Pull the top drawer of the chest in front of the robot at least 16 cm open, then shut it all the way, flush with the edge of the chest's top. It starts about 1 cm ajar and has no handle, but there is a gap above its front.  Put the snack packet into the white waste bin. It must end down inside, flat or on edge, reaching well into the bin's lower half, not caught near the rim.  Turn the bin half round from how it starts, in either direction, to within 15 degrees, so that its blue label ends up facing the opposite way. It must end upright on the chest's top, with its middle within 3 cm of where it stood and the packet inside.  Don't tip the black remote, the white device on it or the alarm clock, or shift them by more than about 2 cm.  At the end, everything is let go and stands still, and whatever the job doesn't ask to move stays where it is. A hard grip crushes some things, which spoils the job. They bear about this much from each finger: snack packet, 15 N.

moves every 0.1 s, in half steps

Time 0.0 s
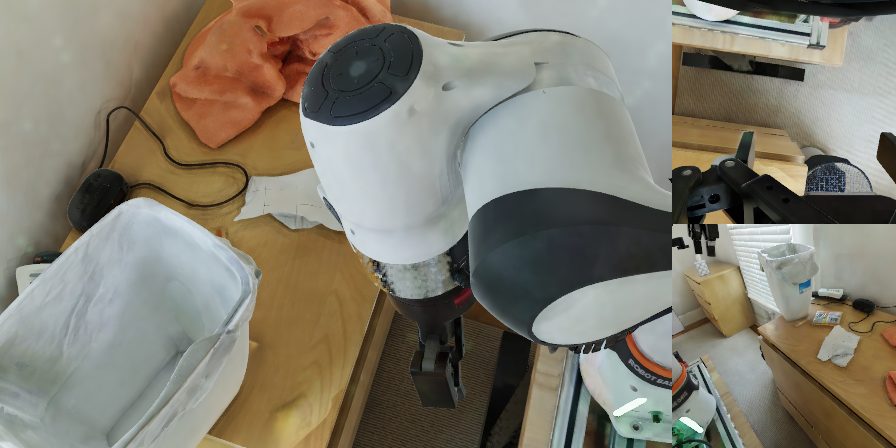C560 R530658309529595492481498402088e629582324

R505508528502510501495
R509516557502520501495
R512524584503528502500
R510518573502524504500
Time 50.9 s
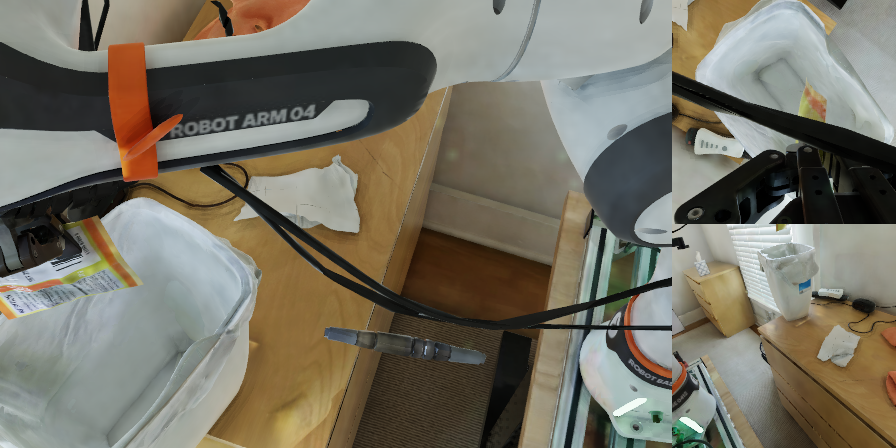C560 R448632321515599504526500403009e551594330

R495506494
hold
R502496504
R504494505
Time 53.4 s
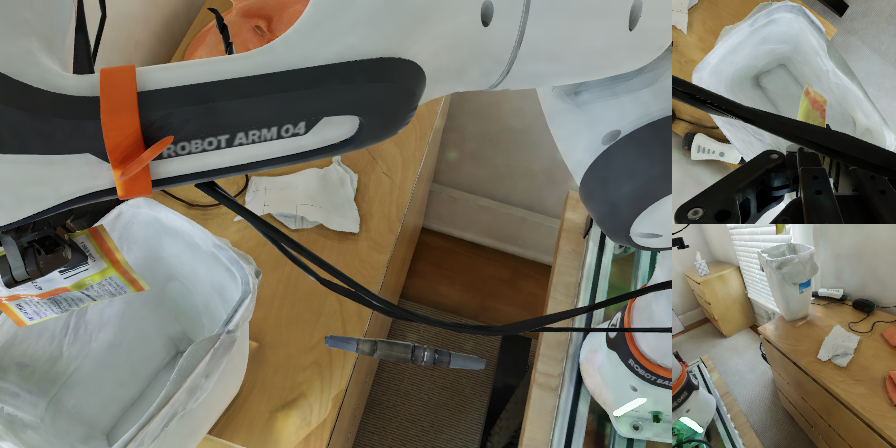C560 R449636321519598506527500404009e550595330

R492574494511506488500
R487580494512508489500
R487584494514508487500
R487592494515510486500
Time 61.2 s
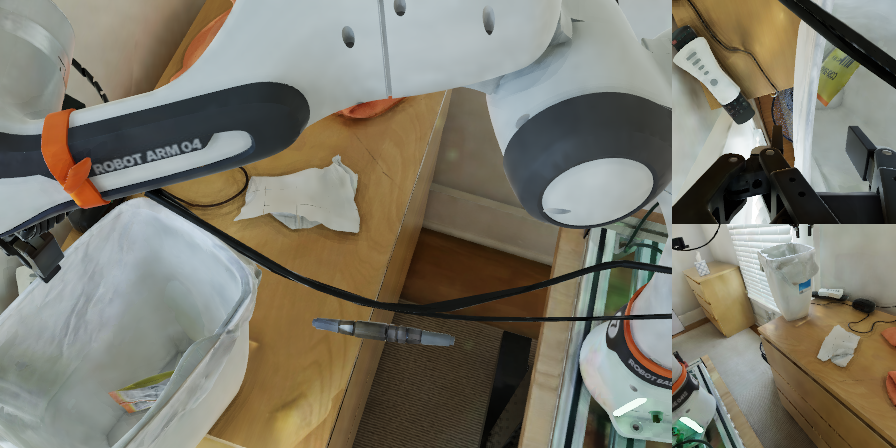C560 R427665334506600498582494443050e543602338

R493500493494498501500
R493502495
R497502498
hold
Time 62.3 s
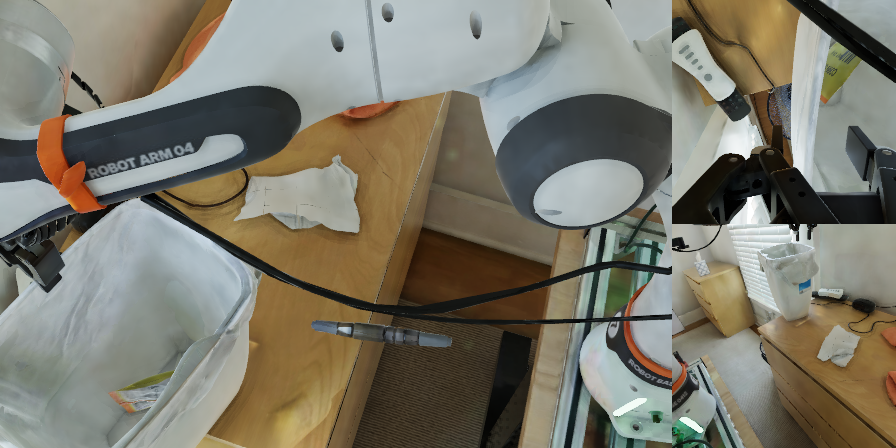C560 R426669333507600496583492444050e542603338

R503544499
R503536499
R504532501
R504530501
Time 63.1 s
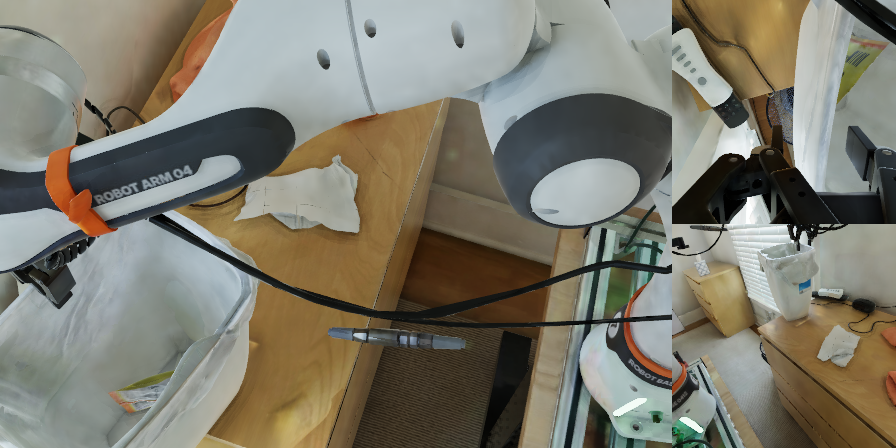C560 R426677333507600496583492444050e541603338

R504518501
R504512501
R504508501501500503460
R503504502501500503460
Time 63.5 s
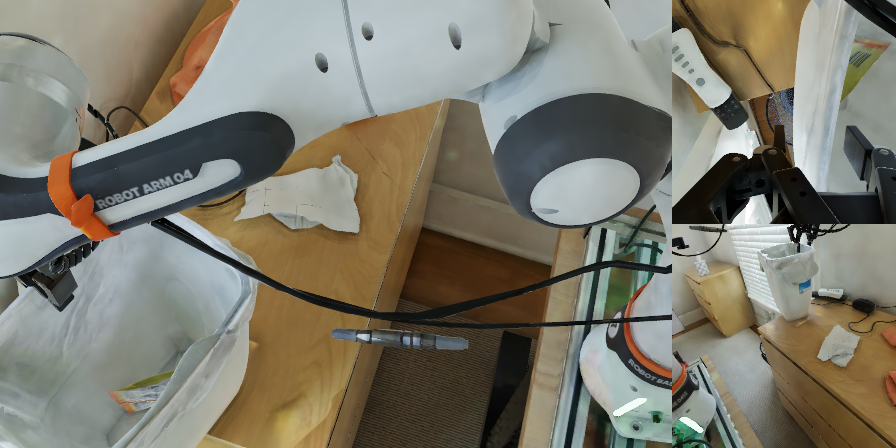C560 R427679332507600496583492444042e541603338

R503504502502500504460
R504502501501500503463
R507500500501500503472
R509496501502500501482
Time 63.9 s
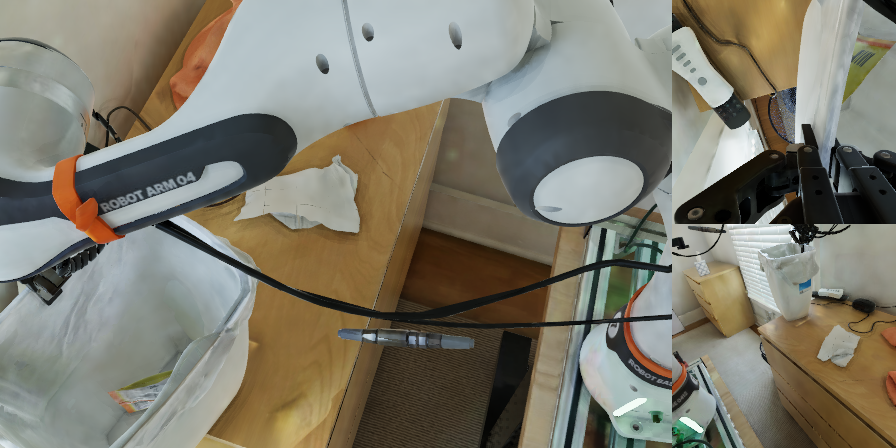C560 R426680332506600496583493444008e542602338

R506494502502500501491
R503494502500500500493
R503496502500500500493
R501496503500500500493
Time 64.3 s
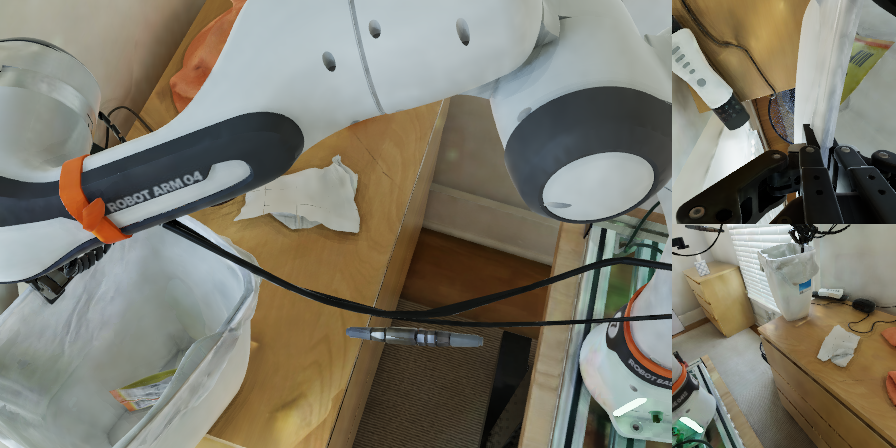C560 R427680333506600496583493444007e543601338

hold
hold
hold
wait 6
R508478510500518500493
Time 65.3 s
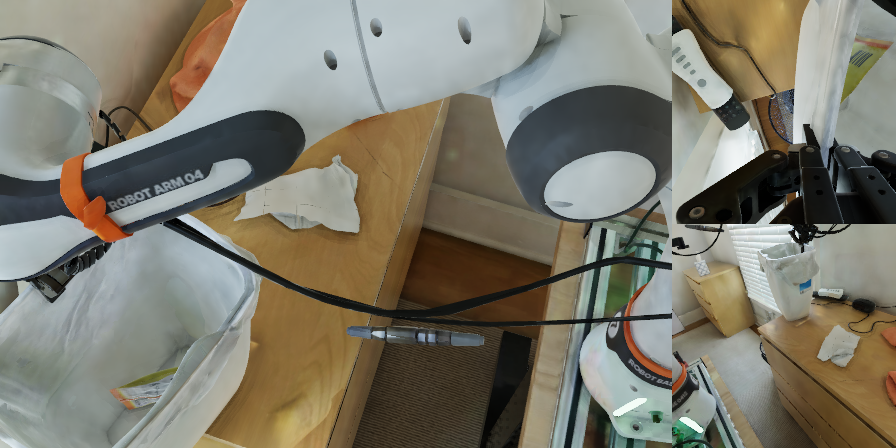C560 R427679333505600496583493444007e544601339

R517456521500536500493
R527450531500550500493
R539450535501558498493
R552470534501562496493
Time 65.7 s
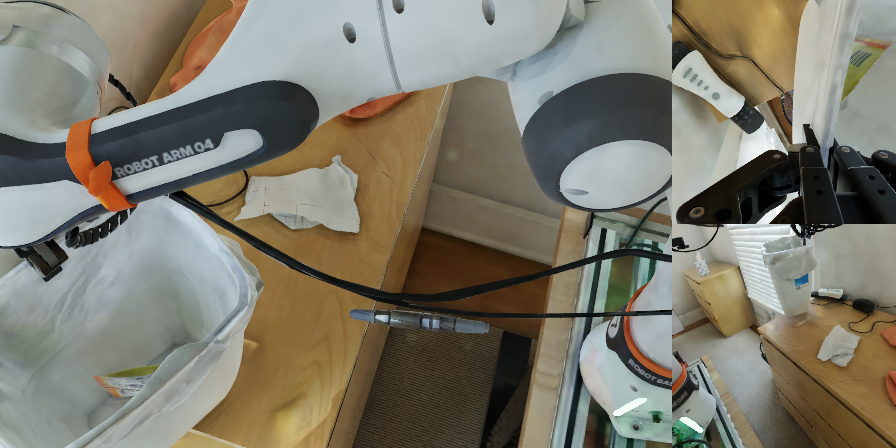C560 R428673337503600495569495428007e547598339

R557486530501562496493
R561500525501564496493
R559504524499564497493
R560506519500564500493
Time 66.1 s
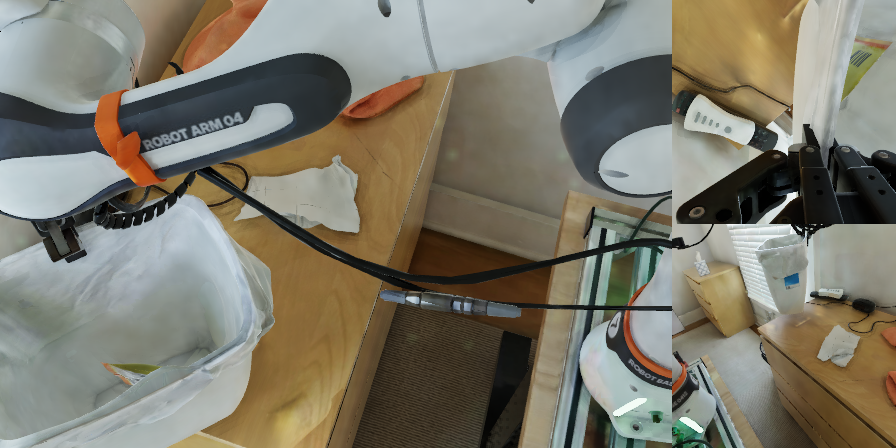C560 R435671341503600494545493411007e553593339

R559504517500564500493
R561502513500564500493
R561502511500564500493
R560502508502564501493
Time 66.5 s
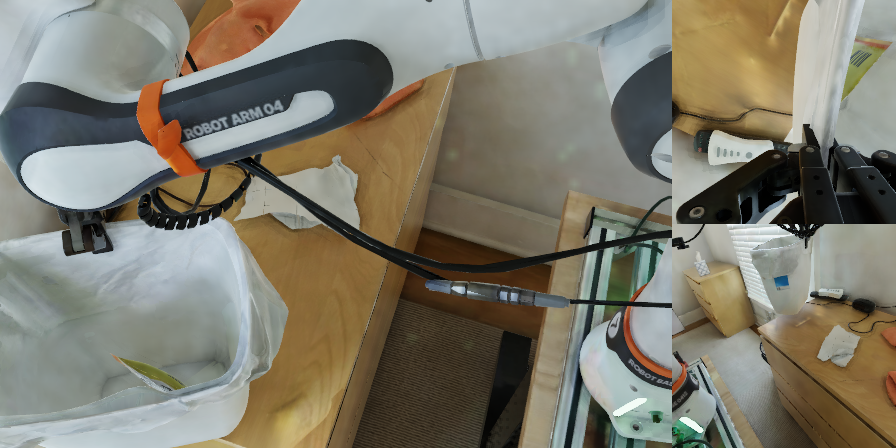C560 R442672343502600493517493402007e560588338

R560502505502564501493
R560502501502564501493
R559500495501564503493
R557500491501564503493
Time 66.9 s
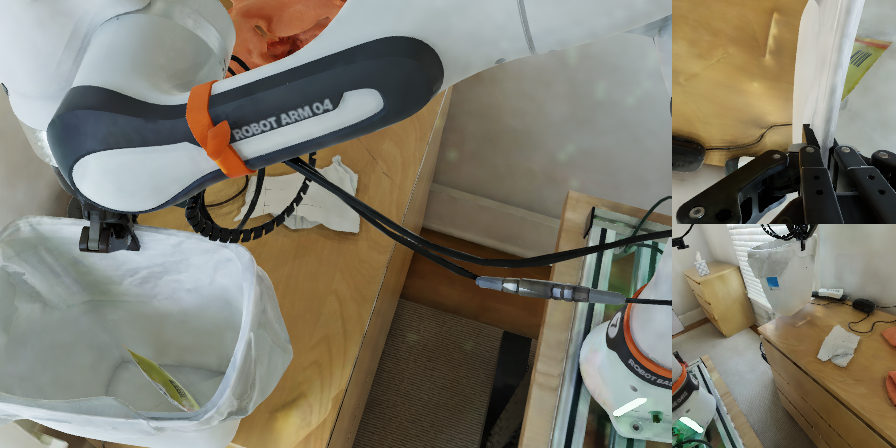C560 R450672343500600493487494401007e568584337

R557500488501564503493
R556500483499564502493
R553500480499564502493
R549500478501564503493
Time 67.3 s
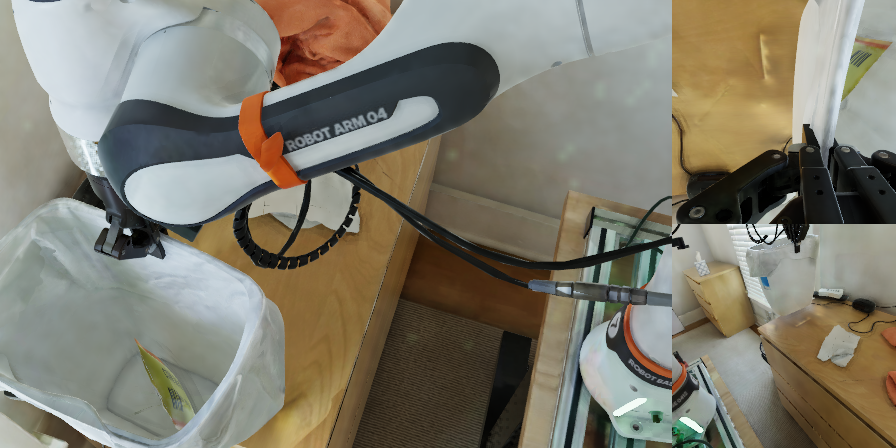C560 R457672341499600494458494409007e575581335

R548498477501564503493
R545498473501564503493
R542498471501562503493
R539498469501562503493
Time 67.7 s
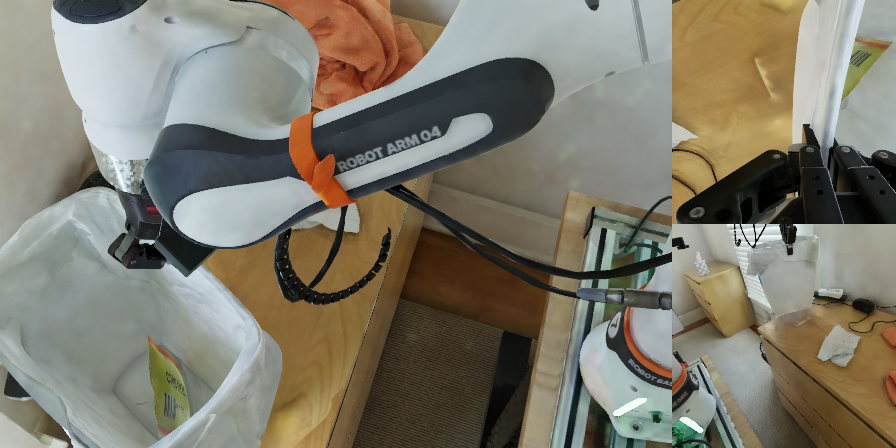C560 R463672337497600495433494426007e582579333

R536498466501562503493
R531498463502564504493
R527498461502564504493
R524498458502562504493
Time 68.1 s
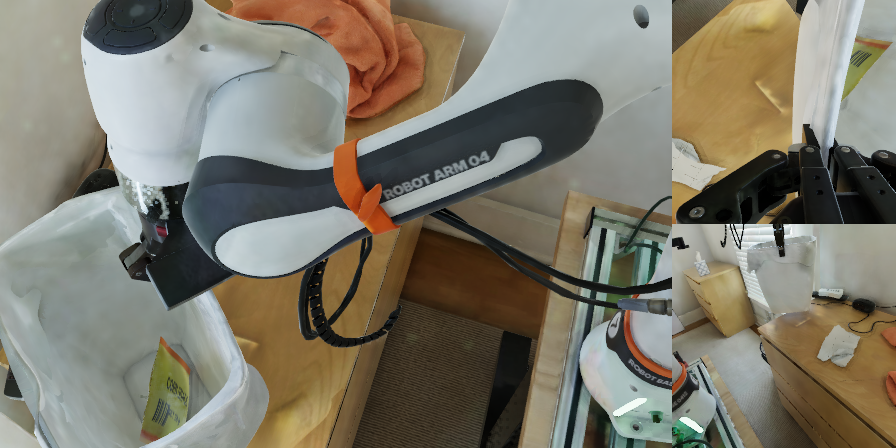C560 R468672332496600495414494449007e587578331

R521496459502562504493
R517496461503562502493
R512496462505562503493
R507496461505562503493
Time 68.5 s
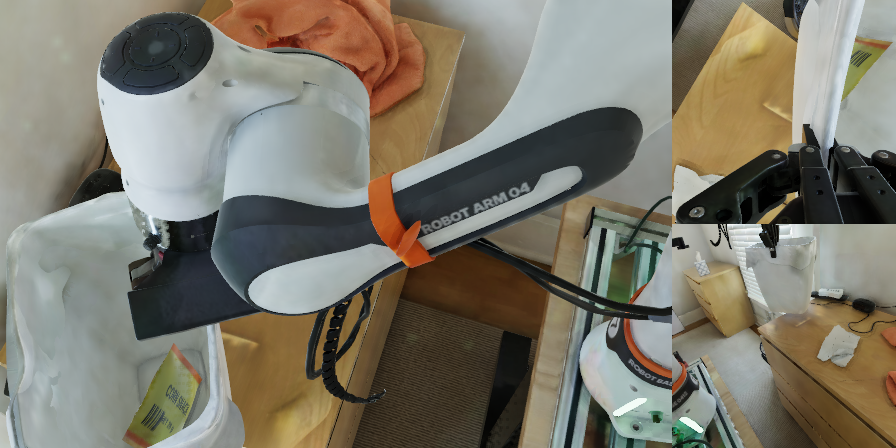C560 R471672325496600496403495477007e591577330

R503498463505562503493
R499496463505562503493
R495496465507562505493
R490496466507560505493
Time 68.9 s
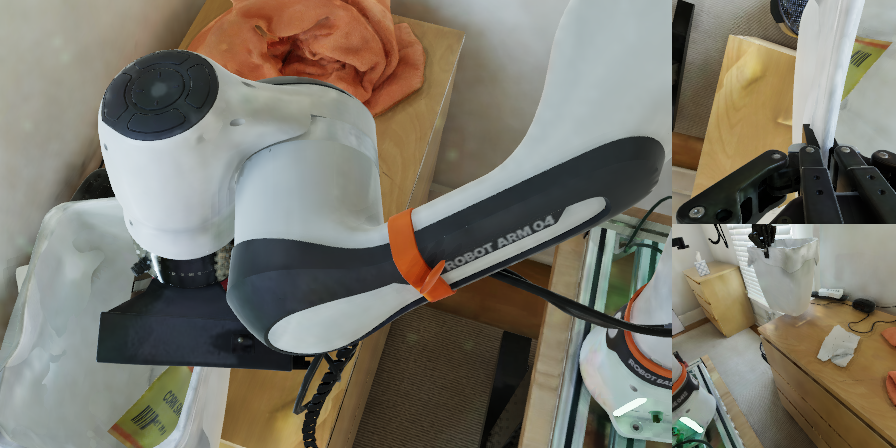C560 R472672318495600498400496507007e592577328

R485496465507560505493
R481496465507560505493
R475494466506562502493
R468494466506562502493
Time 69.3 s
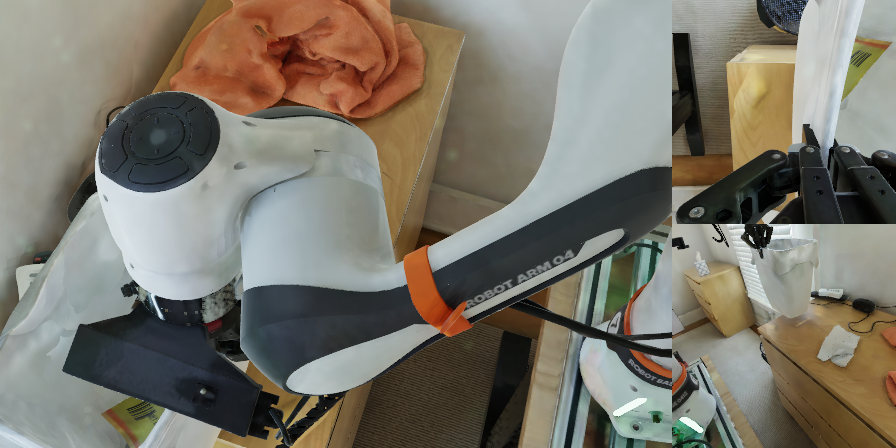C560 R472672312495600500407495536007e591577327

R461494465506562502493
R464506478504544501493
R469518488504526501493
R477526498504512498493
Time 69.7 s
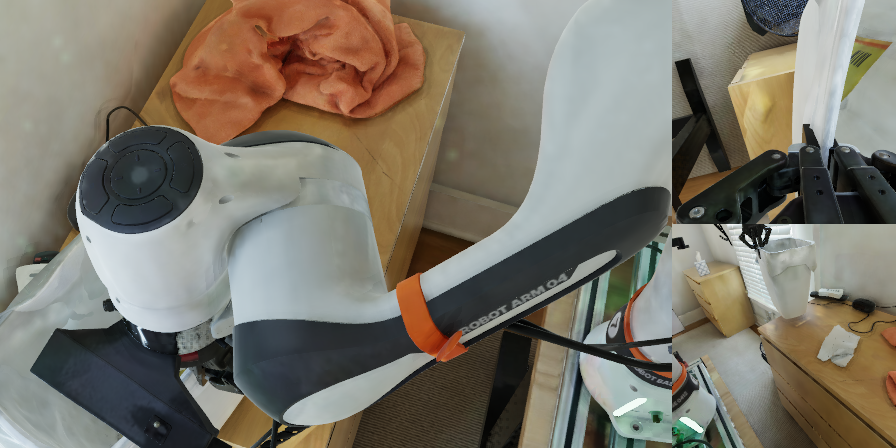C560 R470673308495600501416495554007e589578327

R479526502504508501493
R477522501506504502493
R477518501505504503493
R480518501505502503493
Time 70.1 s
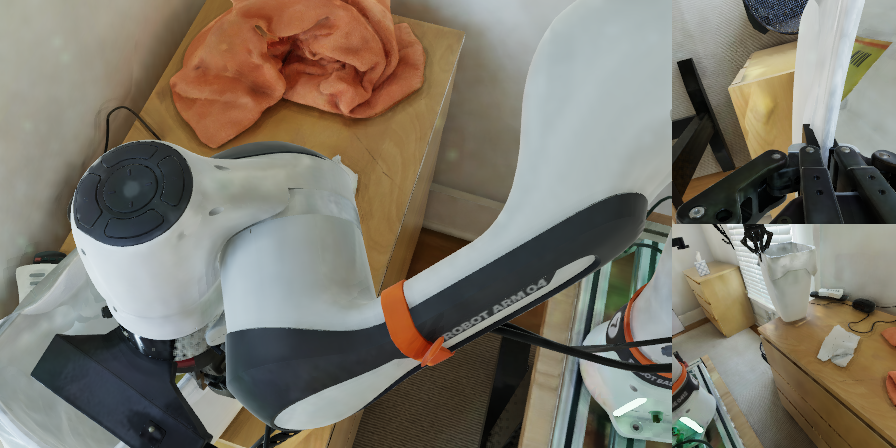C560 R470677308496600502417496555007e586578328

R482518502505502503493
R483520503505502503493
R484516501505502503493
R484512501505502503493
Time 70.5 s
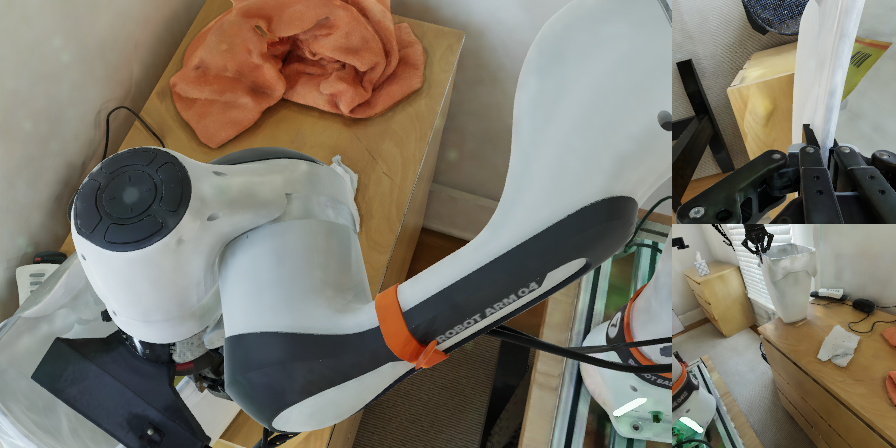C560 R469678308496600501417496555007e585578328

R486510503505502503493
R486510503505502503493
R486510503505502503493
R486510503505502503493
R487510501
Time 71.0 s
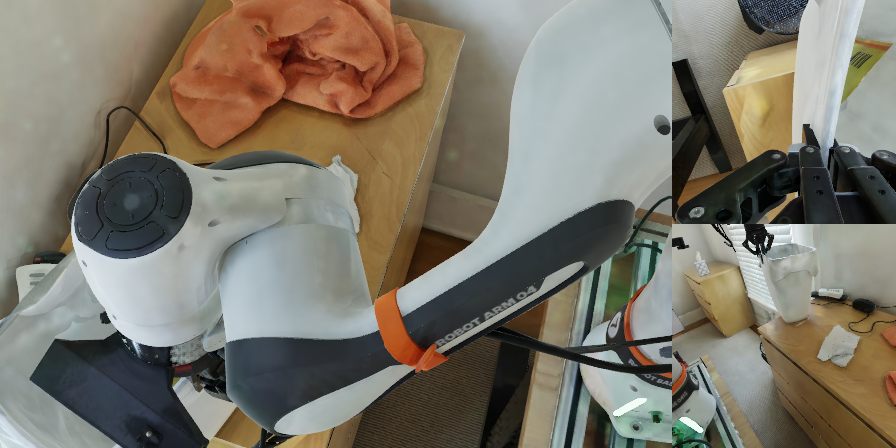C560 R468679309495600503417494556007e585578328

R493506500
R496504499
hold
hold
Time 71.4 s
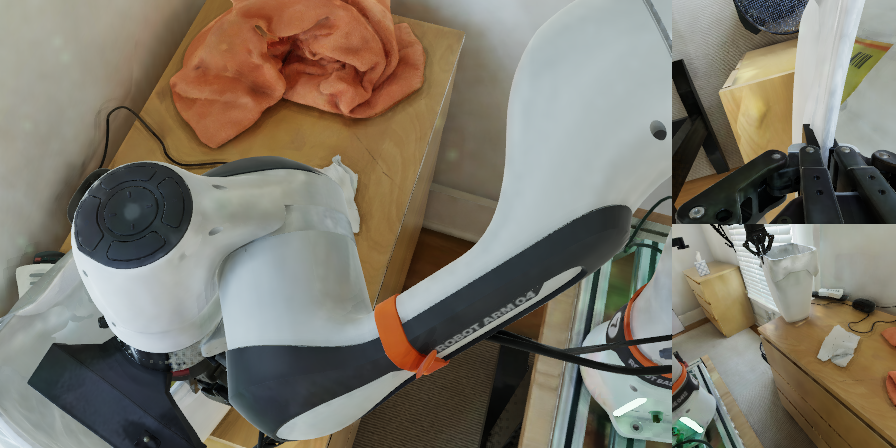C560 R467679308494600504417493556007e584578328

hold
R499502502500500500540
R499502502500500500540
R500502500500500500540
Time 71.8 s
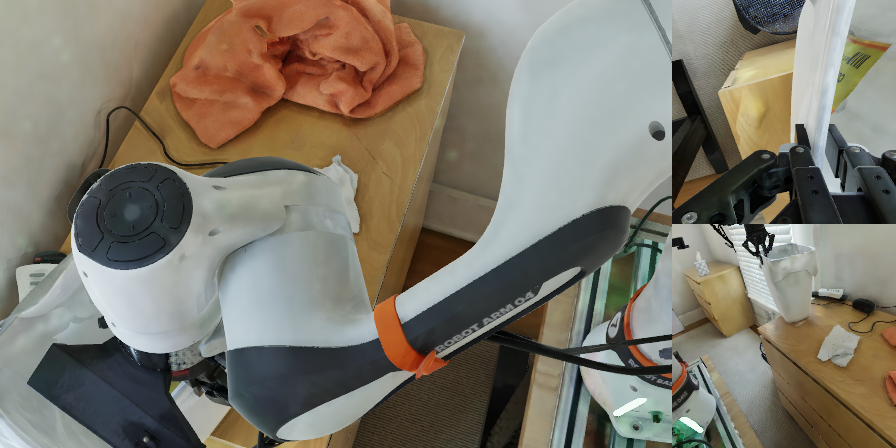C560 R467680309494600504417493556022e584578328

R500500500498500499540
R502500501498500499533
R502498501498500499524
R502498501498500499515
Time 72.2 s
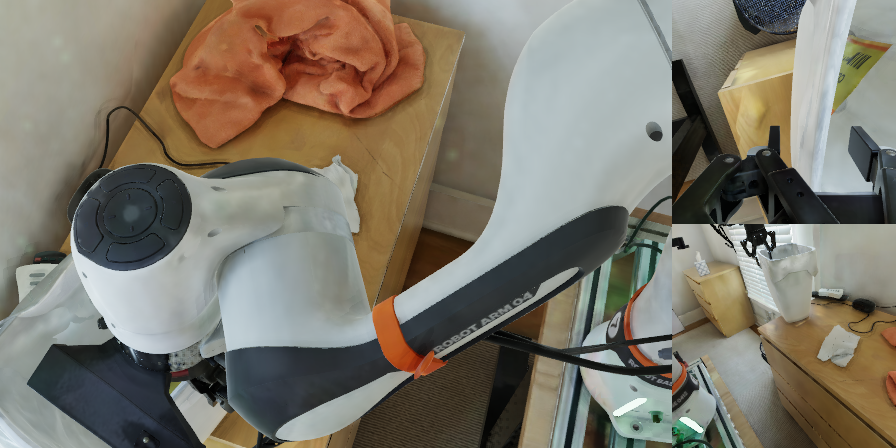C560 R467680308494600504417493556057e584579328

R502498501498500499506
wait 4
R502500497
R502500497
R502500497
R505470496
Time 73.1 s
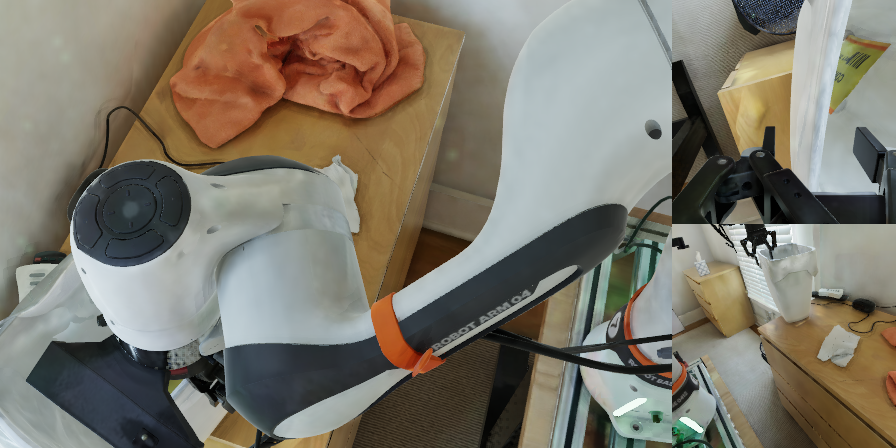C560 R467680309494600503418493556060e584578328

R506440495
R508412496
R509394497
R529390501
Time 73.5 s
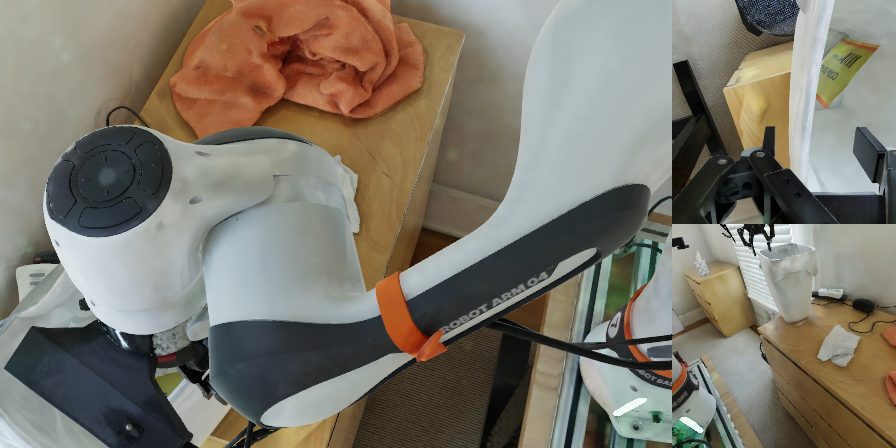C560 R467669308495600503417494556060e587578327

R544390504
R541424504
R531456504
R521484505
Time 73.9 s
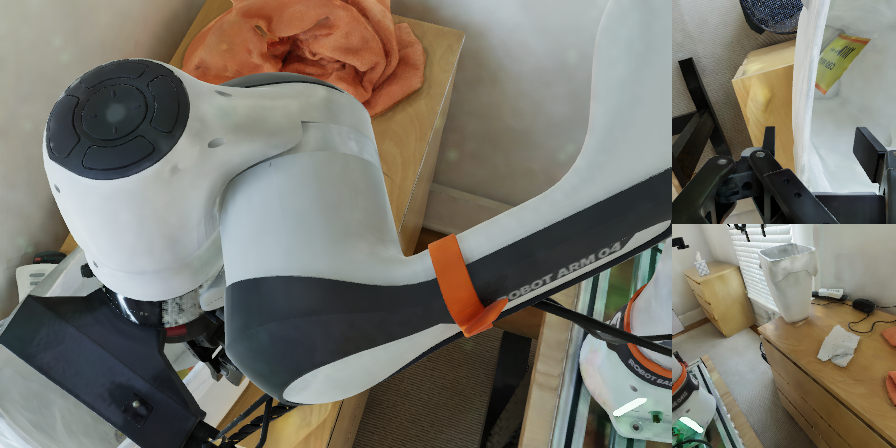C560 R471657308494600503417493556060e593577327

R514500505
R509506504
R509504504
R507502500
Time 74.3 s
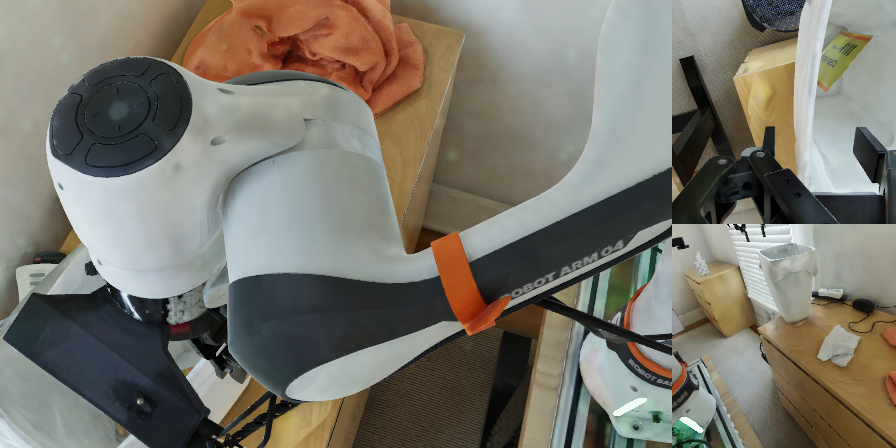C560 R472657308495600503417494556060e593577327

R506500499
R506498499
R503496499
R503496499
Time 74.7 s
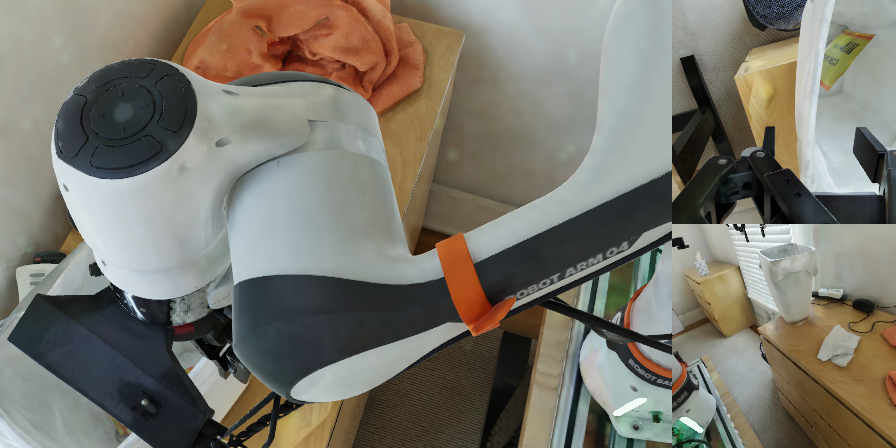C560 R472657308495600503417494556060e594577327

hold
hold
hold
hold
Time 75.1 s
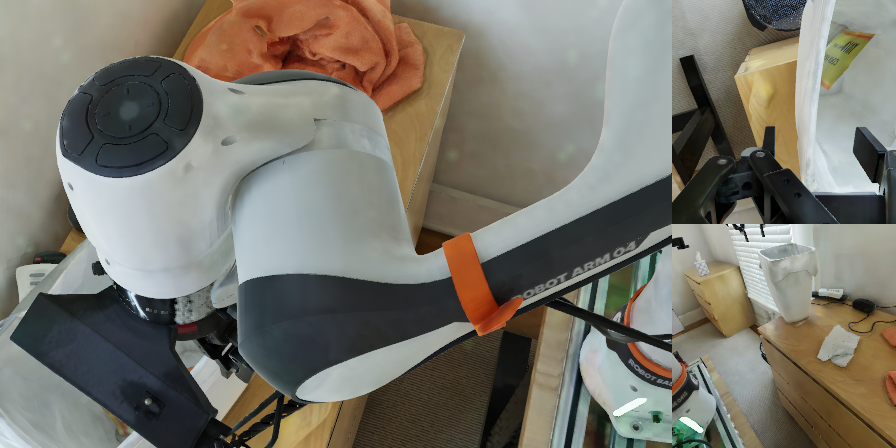C560 R473657308495600503417494556060e594577326

hold
hold
hold
hold
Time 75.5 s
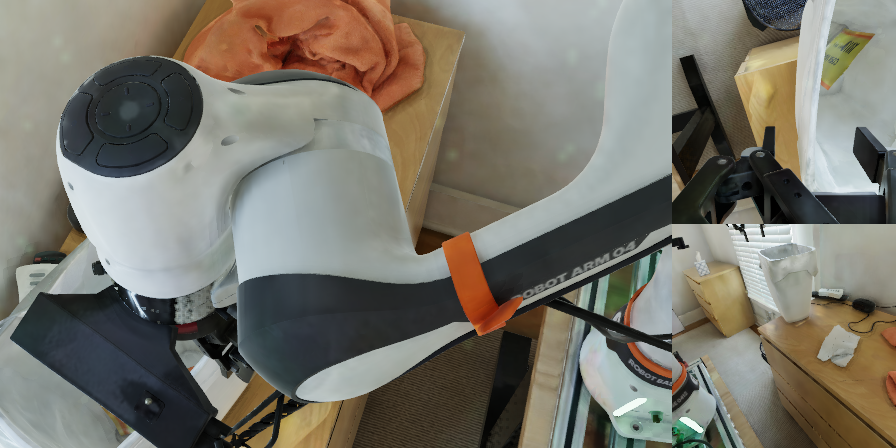C560 R473657308495600503417494556060e594577326

hold
hold
hold
hold
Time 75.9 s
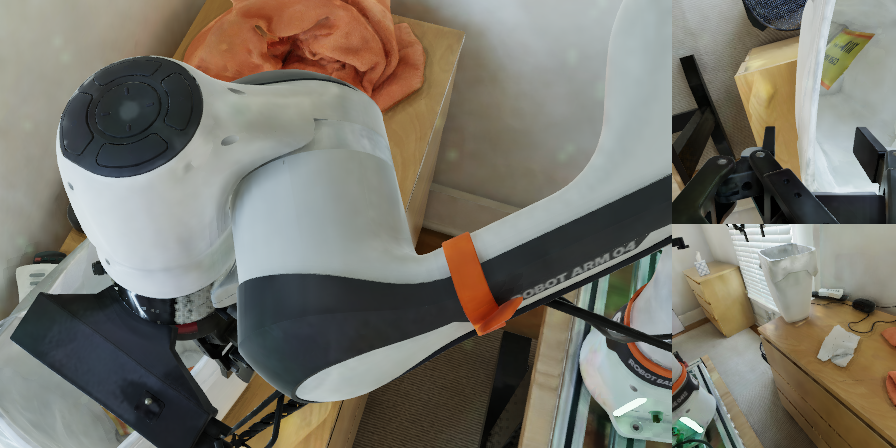C560 R473657308495600503417494556060e594577326

hold
hold
hold
hold
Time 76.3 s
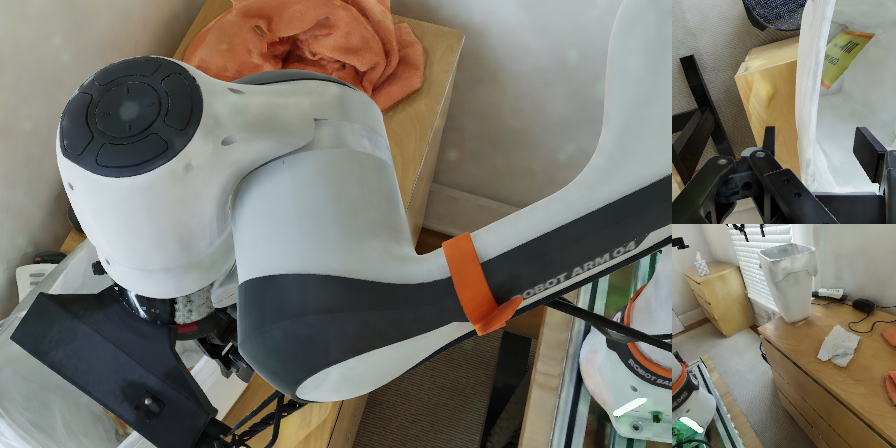C560 R473657308495600503417494556060e594577326

done
